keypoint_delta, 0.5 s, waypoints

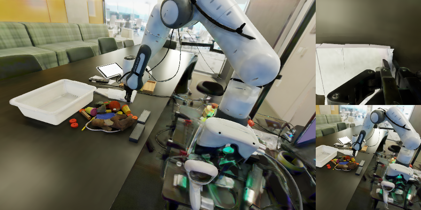R -138 540 907, -3 97 24, -10 24 -96, 9. Camera 560, 8 52 85, 99 -15 0

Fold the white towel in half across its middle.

R589500475501502491503498509
